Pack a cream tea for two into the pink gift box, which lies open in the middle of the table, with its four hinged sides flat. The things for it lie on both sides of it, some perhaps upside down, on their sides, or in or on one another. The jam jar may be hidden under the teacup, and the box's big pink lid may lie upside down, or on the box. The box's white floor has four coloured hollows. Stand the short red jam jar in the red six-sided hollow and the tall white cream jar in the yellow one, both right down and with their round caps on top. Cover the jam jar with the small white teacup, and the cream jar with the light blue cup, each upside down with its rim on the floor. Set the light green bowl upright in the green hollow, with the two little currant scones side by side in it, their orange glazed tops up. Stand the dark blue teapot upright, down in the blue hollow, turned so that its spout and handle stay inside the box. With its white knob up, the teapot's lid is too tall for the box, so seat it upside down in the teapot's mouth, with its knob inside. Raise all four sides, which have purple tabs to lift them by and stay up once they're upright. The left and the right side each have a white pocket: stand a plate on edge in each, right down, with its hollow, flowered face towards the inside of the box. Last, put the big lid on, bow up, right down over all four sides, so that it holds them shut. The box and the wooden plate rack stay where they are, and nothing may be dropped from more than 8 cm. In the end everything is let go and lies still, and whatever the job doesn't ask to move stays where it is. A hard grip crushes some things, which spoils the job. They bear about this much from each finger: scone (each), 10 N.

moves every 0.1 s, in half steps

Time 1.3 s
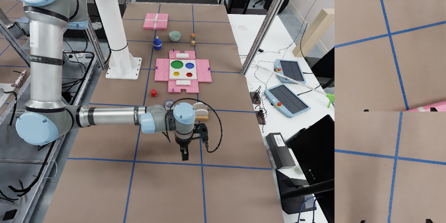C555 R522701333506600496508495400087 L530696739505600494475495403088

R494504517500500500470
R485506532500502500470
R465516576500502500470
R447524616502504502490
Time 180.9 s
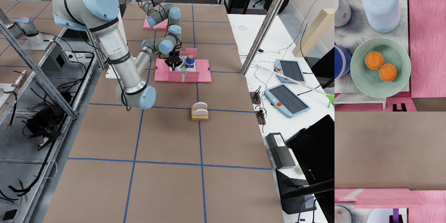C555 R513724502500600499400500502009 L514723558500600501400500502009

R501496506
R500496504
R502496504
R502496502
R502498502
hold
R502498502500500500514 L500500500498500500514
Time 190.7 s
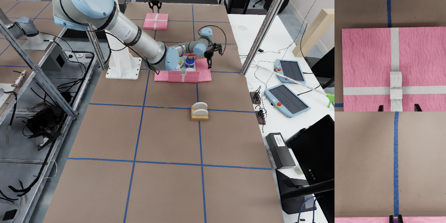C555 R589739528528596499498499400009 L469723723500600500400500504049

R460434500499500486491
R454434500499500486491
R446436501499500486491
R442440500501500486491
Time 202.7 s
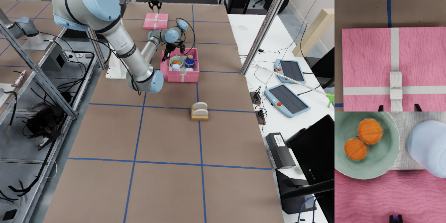C555 R495723530458591501498500400009 L469723723500600500400500504049

R582486498499500514491
R582494498499500514491
R574500497499500512491
R566504498501500512491
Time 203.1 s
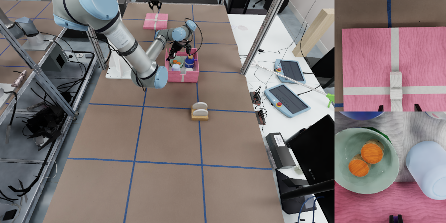C555 R504722530453588500498499400009 L469723723500600500400500504049

R552506497501502508491
R540504498501502506491
R526502498
R516502498
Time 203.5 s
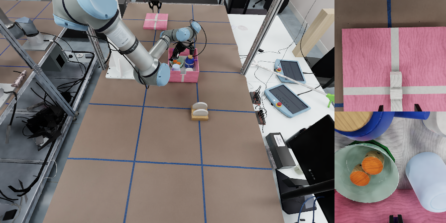C555 R509723530450587501498500400009 L469723723500600500400500504049

R510500499
R508500499
R506498499
R504498500
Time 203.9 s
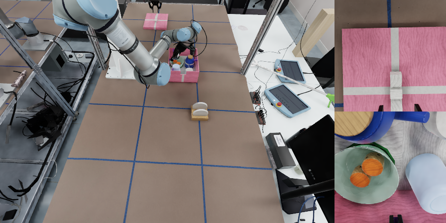C555 R510723530450586501497500400009 L469723723500600500400500504049

hold
hold
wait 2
R502498498500500500514
R502498498500500500510
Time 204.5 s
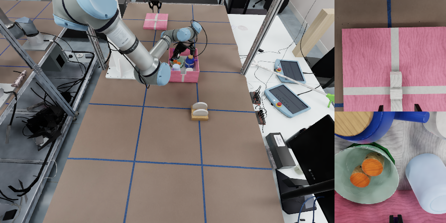C555 R510723530450586501497500400009 L469723723500600500400500504049

R502498498500500500510
R500498500500500500510
R500500500500500500506
hold
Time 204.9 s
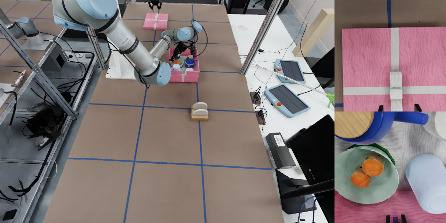C555 R510723530450587501497500400019 L469723723500600500400500504049

hold
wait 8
R516474496
R532448497
R551432463500500496514
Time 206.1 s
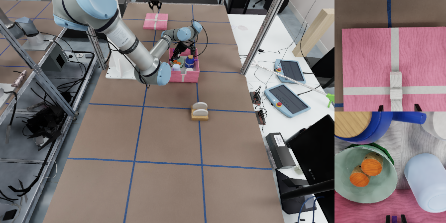C555 R511721529450586501497499400019 L469723723500600500400500504049

R566422431501500490514
R573438378502500484514
R574458334502500478514
R575474300501500474506
